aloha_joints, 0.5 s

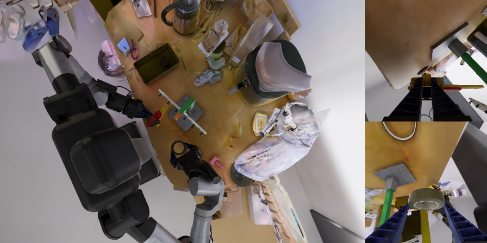R joints -37 -71 31 -126 -102 70 48, 247 -105 206, -13 53 -84, -99 -8 10, 70. L joints 8 72 -66 -129 99 -25 28, 185 113 74, 60 -59 -54, 77 25 59, 18. Camera 281 -58 1347, 3 5 -100, 90 -44 1
[0.131, 1.262, -1.151, -2.247, 1.726, -0.442, 0.484, 0.17, -0.639, -1.247, 0.535, -2.192, -1.774, 1.228, 0.839, 0.68]

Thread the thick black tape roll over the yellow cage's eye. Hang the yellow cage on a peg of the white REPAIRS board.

[0.012, 1.171, -1.199, -2.117, 1.328, -0.421, 0.394, 0.00, -0.776, -1.231, 0.500, -2.253, -1.834, 1.210, 1.221, 0.28]
